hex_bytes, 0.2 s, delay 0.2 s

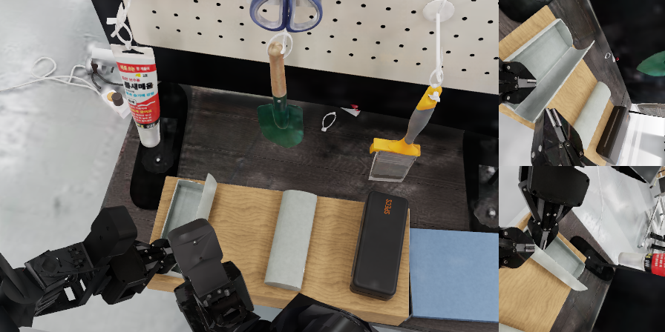R -76 731 238, -34 67 66, 88 -1 47, 0. L -113 773 274, 70 58 42, 51 1 -86, 0. Camera 856, 0 88 48, 100 0 0

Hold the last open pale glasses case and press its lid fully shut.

8187B882480680180DFFF82C7FD7F9800800800FFF
